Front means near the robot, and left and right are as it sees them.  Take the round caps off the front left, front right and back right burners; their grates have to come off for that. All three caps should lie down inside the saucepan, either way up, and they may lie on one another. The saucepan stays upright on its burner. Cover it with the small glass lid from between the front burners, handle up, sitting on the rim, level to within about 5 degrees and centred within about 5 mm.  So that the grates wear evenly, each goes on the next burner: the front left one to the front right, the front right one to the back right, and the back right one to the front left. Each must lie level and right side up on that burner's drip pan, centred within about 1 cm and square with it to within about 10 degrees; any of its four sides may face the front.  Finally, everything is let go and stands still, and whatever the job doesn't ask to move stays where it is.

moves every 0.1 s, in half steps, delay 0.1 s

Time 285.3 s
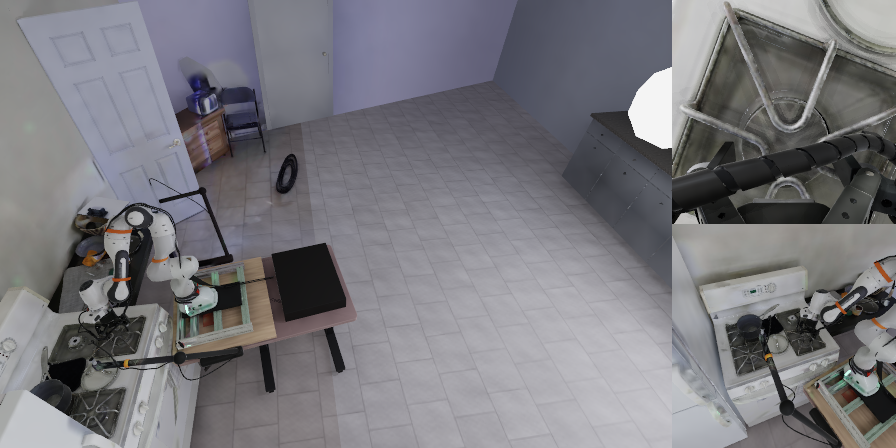C544 R208934483514597478413501450088e249799576

R495504497500500502468
R498504499500500502471
R500502500500500500481
R504502501500500498486
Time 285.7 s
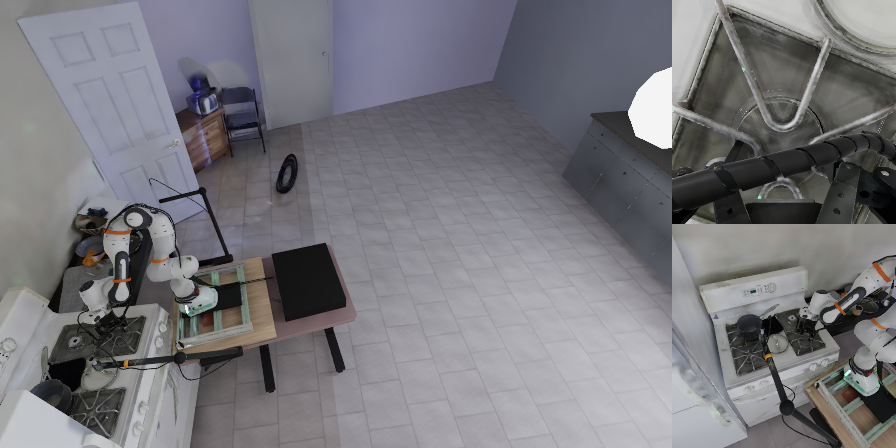C544 R208934483512597478414499450070e249799574

R504502501500500498486
R504502501500500498486
R504502501
R504502501
R504502501
R504502501
R504502501
R504502501
R504502501
R504502501
R504502501
R504502501
R504502501
R504502501
R504502501
R504502501
R504502501
R504502501
R504502501
R503490503
R503476505
R498448511
R495420513
R460404505
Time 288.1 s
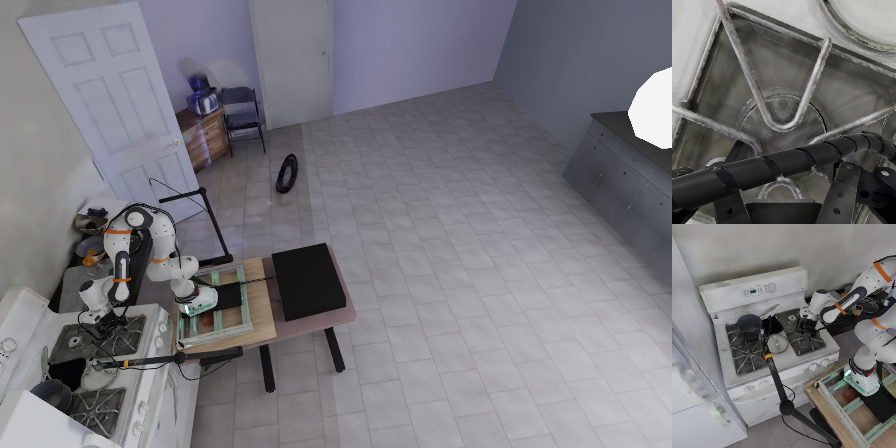C544 R208931485513597481414501449070e251799577

R426396492494502499490
R385414481492502500490
R356432474494500499490
R343452469
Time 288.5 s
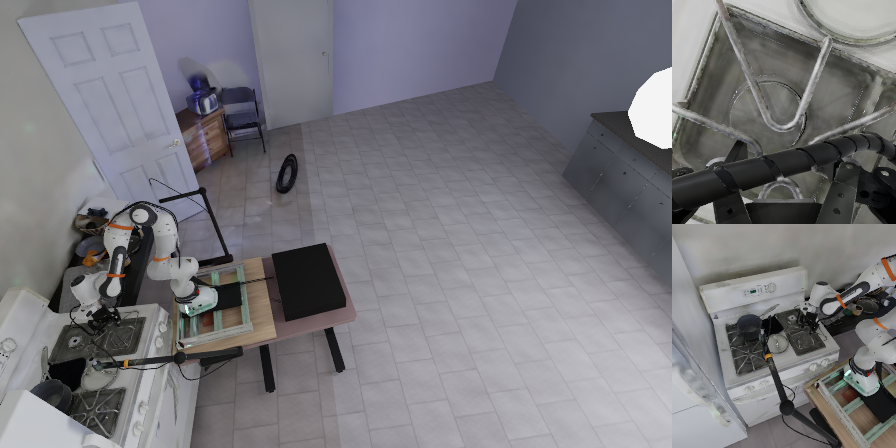C544 R194923484512597478414500449070e248800578

R336464466
R334470466
R334472466502498500490
R343478470
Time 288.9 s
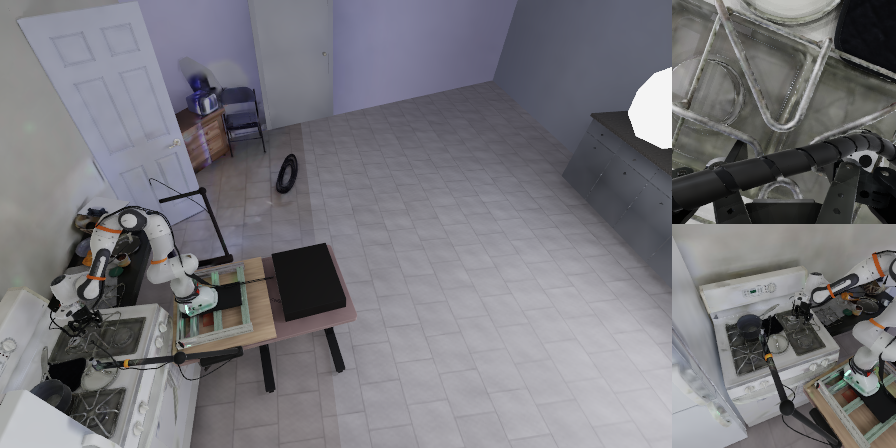C544 R170922480511597478415498448070e237804571

R354484472501498496490
R395504479501498494490
R429526488498498492490
R462536496500500492490
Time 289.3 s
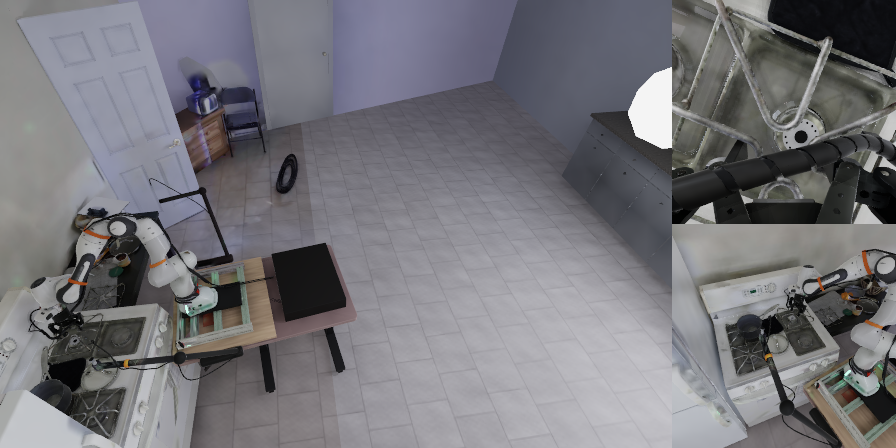C544 R155923476510597478415497447070e228809566

R482538504500500492490
R489528507501500494490
R491518506
R491508504
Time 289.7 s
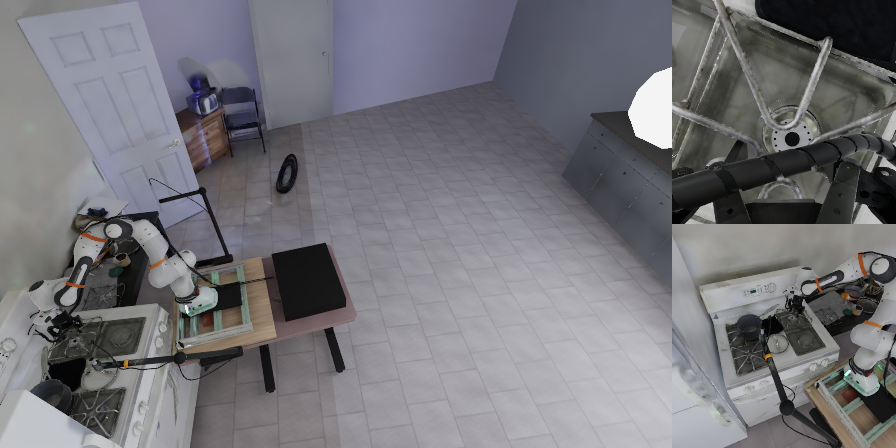C544 R154928477513597477415499447070e224813566

R491502504
R491498504
R491498504
R491498506
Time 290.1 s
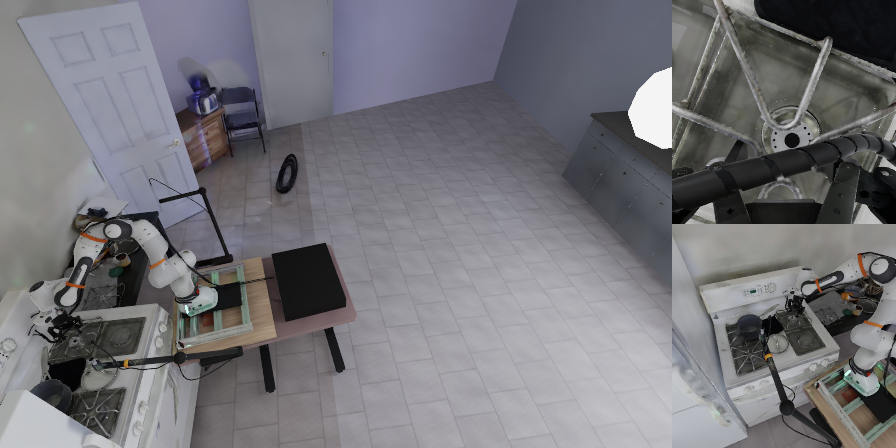C544 R154928476513597477416498446070e223814567

R495498505
R499500504
hold
R504498499
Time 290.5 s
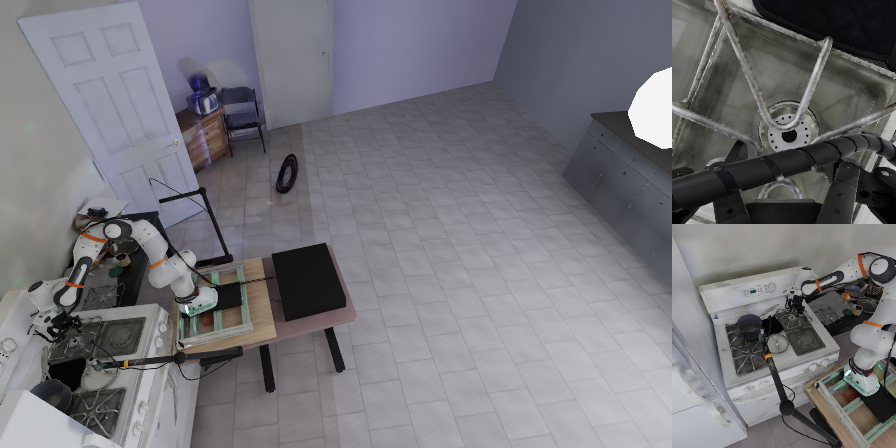C544 R152928477513597478416499446069e222815567

R503496497
R503494497
R504496499
R502496501
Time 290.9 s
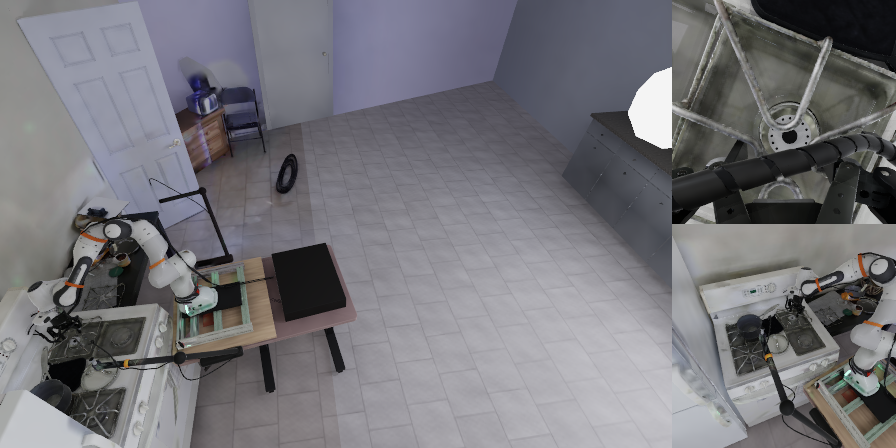C544 R153928477514597478415500447069e222815567

hold
R501500504
R501500504
R502512501
R501526498
R503534497
R503540495
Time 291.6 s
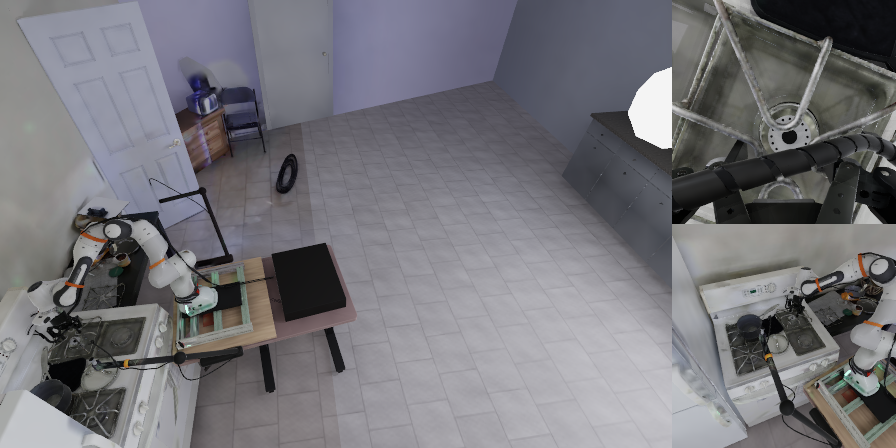C544 R153929477514597478415500447069e221816567

R503538493
R500534490
R497524488
R495518489
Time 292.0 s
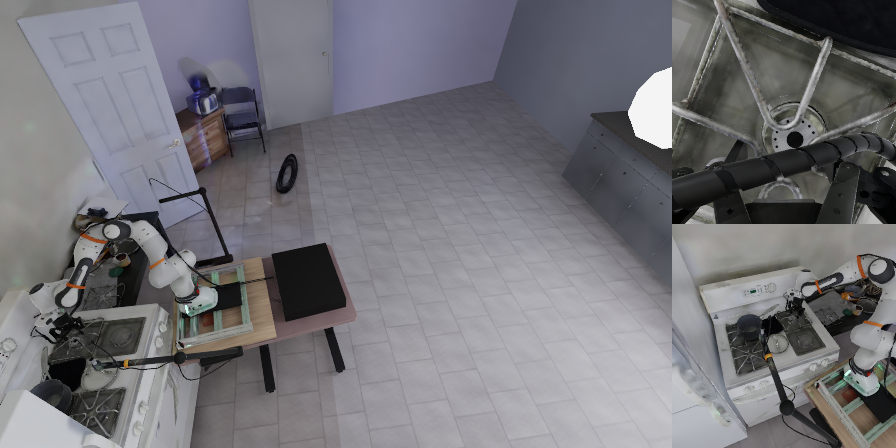C544 R154933477515597479416501447069e220817568

R493514489
R494512491
R494512491
R496510493
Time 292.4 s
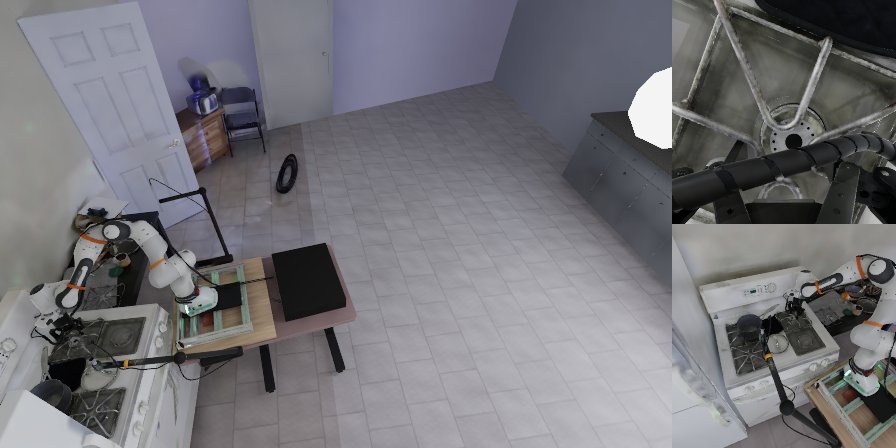C544 R153933477514597478415500447069e219818567

R497506497
R500504500
R500504502
R501504504
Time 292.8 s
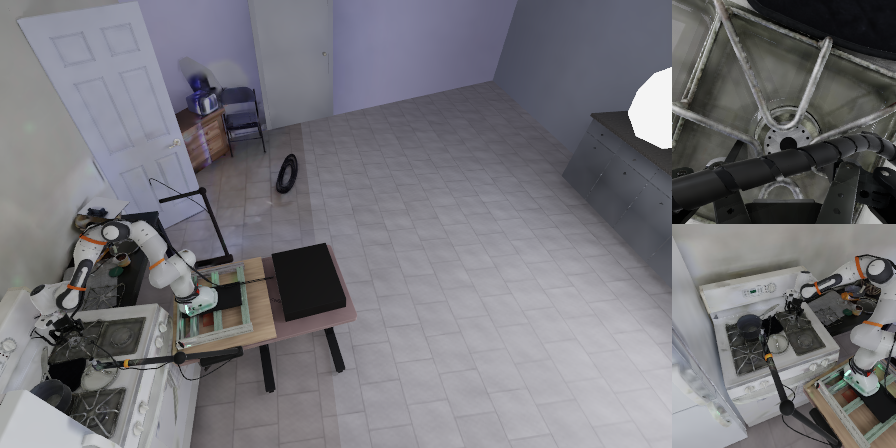C544 R153934476513597478415499447069e219818567

R503504503
R503502503
R503502503
R501502504
R501502504
R501502504
R501502504
R501502504502500500514
R501502504504500501500
